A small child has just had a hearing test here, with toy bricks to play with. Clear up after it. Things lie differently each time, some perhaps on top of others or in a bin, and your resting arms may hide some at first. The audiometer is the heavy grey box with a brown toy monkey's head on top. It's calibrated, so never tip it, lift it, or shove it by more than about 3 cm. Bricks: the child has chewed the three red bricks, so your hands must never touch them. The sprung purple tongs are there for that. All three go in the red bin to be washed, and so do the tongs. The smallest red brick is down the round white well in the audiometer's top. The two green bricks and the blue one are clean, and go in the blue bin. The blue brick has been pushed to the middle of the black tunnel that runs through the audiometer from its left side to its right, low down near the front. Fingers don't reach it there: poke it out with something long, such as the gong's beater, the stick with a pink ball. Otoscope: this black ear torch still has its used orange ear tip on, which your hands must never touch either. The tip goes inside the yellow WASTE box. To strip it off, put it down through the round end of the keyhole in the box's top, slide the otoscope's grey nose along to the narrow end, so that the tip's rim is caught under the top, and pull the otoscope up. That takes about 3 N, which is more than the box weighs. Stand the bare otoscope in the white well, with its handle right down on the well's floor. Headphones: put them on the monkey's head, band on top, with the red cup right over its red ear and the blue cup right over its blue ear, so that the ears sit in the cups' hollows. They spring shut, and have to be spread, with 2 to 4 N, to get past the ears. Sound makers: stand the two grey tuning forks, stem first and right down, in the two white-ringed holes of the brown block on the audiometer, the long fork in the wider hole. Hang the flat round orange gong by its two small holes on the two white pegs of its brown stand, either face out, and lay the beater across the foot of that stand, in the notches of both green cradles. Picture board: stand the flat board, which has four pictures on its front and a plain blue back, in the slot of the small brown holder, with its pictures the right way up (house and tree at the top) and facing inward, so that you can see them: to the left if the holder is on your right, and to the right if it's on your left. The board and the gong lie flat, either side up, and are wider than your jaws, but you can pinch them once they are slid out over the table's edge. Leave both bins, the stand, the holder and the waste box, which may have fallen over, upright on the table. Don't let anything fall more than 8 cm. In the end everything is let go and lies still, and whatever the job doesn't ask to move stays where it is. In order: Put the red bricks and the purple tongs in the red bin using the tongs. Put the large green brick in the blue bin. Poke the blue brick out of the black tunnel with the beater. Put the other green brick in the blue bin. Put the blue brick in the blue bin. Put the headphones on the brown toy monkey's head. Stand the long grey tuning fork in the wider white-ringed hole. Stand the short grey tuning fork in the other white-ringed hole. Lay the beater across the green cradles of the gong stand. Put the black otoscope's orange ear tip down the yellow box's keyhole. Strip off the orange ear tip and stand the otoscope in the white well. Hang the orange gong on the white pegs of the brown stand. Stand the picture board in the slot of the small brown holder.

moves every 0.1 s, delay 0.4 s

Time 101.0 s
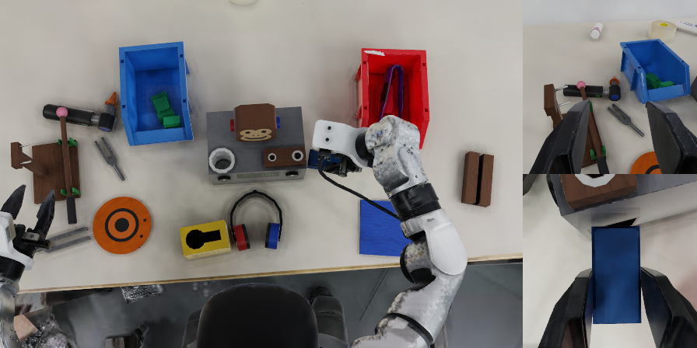C575 R533722314453588507519503598030e564679266 L421689293517526595598498483041e429685208

R499494503
R500495502
R500497501
hold
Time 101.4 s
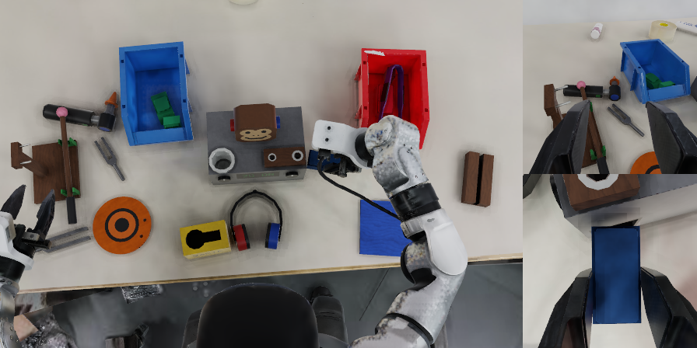C575 R533722313453588507519503598030e564679266 L421689293517526595598498483041e429685208

hold
hold
hold
R506484492508497509490 L517500499507508510500
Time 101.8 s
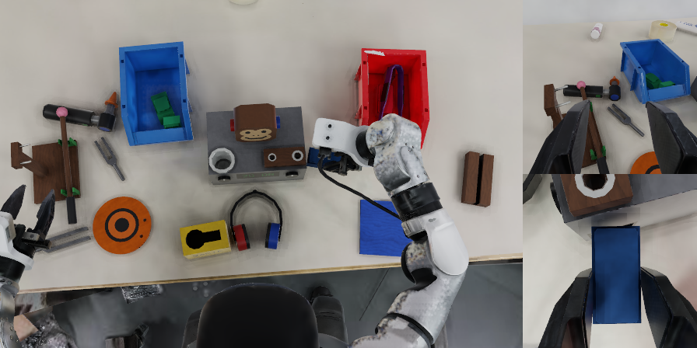C575 R533721314452587508519502598030e565678265 L421689293517526595598498483041e429685208

R512469484515494518490 L534500498514515520500
R491460478521489525490 L548501497518521529500
R463457479524485529490 L552500497519523532500
R446460480524485530490 L553500497519523533500
R443463481523487529490 L553501497519522533500
R441466481523489528490 L552503496520521533500
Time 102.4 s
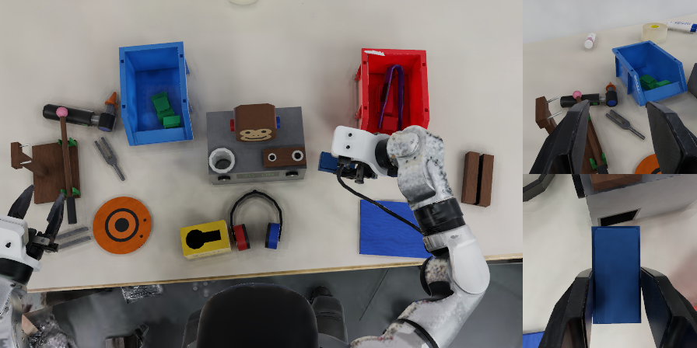C575 R537716310442581514518496598030e571679259 L427689293523520595596513474041e431687207

R441469479522491528490 L552503496520520532500
R462479486514495518490 L551504496520520532500
R484489494507498508490 L550504496519519533500
R498498499 L550504495520519533500
